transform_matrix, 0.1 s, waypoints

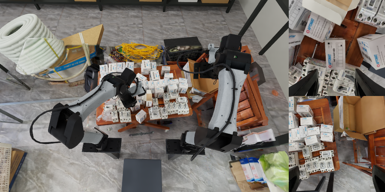R 274 -281 314, 48 -3 -88, -2 -100 2, 98. L 218 73 117, 12 -23 -97, -88 -48 0, 50. Camera -154 -7 869, 48 1 -88, 2 -100 0
right matrix: 0.877 -0.023 0.481 0.274 -0.012 -1.000 -0.025 -0.281 0.481 0.016 -0.877 0.314; gripper: 0.098
left matrix: 0.461 -0.879 0.122 0.218 -0.849 -0.477 -0.229 0.073 0.260 0.003 -0.966 0.117; gripper: 0.050

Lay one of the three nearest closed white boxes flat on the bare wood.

left matrix: 0.467 -0.877 0.114 0.216 -0.848 -0.481 -0.223 0.075 0.250 0.007 -0.968 0.094
